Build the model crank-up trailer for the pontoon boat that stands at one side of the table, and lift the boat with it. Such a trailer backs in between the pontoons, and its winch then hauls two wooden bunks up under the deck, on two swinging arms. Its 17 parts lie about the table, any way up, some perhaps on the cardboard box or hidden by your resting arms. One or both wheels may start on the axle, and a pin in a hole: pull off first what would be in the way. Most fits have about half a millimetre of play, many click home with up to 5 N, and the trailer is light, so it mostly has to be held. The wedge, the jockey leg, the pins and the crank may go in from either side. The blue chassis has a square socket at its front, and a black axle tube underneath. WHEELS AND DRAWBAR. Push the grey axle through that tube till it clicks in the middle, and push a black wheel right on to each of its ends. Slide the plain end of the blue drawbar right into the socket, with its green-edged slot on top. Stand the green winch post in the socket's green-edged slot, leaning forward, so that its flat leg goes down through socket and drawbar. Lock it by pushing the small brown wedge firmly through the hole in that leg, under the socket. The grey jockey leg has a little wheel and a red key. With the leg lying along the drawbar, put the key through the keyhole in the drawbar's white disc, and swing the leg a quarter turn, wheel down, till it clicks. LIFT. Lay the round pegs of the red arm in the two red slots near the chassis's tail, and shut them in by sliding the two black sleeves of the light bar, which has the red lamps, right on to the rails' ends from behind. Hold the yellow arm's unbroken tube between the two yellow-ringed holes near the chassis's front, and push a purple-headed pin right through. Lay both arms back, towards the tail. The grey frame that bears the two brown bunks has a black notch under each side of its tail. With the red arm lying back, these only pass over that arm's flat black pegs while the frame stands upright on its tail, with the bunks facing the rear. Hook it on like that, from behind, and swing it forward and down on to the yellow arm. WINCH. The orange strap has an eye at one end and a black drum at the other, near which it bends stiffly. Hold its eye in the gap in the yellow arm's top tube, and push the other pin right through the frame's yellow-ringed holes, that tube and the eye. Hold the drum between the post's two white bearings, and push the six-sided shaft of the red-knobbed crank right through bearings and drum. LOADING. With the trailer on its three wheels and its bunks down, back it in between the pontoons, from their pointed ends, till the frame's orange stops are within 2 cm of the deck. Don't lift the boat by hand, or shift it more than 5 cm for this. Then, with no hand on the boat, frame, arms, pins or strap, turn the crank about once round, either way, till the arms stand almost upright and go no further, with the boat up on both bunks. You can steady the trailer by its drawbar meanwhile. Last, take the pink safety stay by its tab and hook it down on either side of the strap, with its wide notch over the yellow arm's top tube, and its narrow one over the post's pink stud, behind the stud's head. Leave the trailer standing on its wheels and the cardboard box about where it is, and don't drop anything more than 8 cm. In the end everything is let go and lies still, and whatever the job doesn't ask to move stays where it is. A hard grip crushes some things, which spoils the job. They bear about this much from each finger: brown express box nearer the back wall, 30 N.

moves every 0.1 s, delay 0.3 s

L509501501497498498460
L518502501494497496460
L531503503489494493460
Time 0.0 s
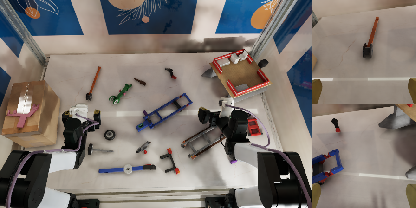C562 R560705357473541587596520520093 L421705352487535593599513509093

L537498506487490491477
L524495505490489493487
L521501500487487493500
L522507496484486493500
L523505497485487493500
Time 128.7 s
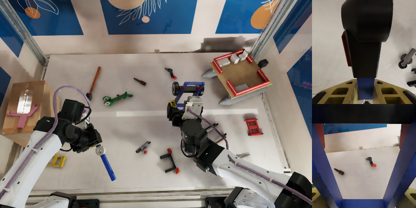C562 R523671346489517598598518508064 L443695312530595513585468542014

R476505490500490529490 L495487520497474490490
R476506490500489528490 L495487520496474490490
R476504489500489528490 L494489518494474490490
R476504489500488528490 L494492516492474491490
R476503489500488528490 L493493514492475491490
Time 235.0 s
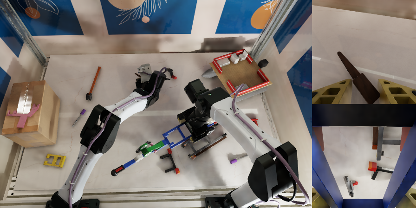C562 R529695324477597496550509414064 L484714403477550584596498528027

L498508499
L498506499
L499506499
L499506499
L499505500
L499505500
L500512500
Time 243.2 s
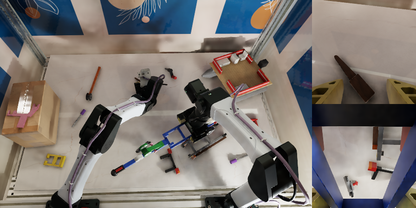C562 R529695324477597496550509414064 L485720401483549586598496521046

L499502500
L500502499
L500502499
L499502499
L499502499
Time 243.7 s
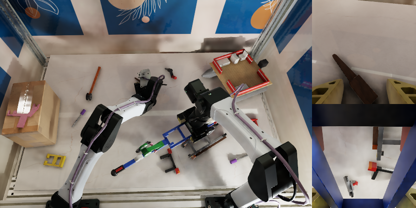C562 R529695324477597496550509414064 L484723402483549585598498521046

L499502499
L499502499
L499502499
L499502499
L499502499
L500502497499500501500
L501502496499500502500
L501502496
L501502496
L501502496
L501502496
L501502496
L500502496
L499502497
L497502497
L497502498
L498502498
L499501498
L499501498
L499501498
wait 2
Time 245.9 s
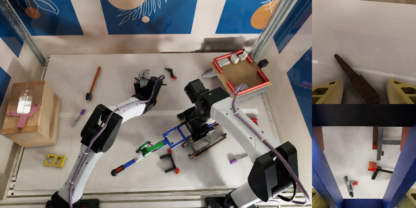C562 R529695324477597496550509414064 L484723402482549585598499522046

L500501498
hold
L500501499
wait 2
L500501499500501500460
L500501499500501500460
L502501499500502499475
L502501500499502499487
L503501500499502499487
L503501500499502499487
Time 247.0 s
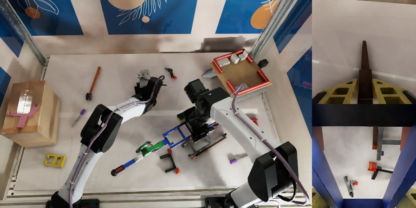C562 R529695324477597496550509414064 L483723402480549585597499523014

L502493500
L502486500
L502480500
L502473501
L501474502
L502474504503500498490
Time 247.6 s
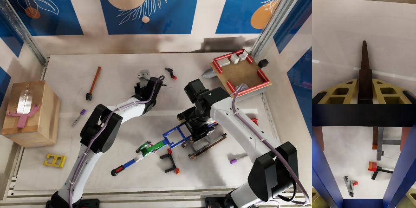C562 R529695324477597496550509414064 L483723401481550585597500522013

L503474506505499498490
L503474507505499497490
L503474507506499497490
L503474507506499497490
L503475508506499497490
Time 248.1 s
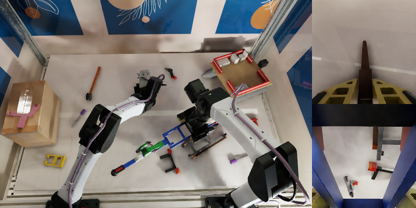C562 R529695324477597496550509414064 L483723400481553582598503521013

L504475508506499497490
L504476509507499497490
L504478509506499497490
L503483507506499497490
L502489505504499498490
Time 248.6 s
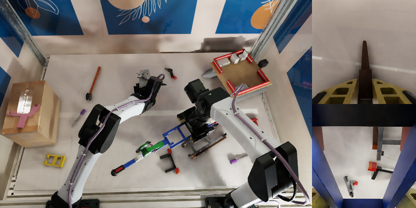C562 R529695324477597496550509414064 L483721399481554582598503521013

L500494503503499499490
L500497503
L500498503
L500498502
hold
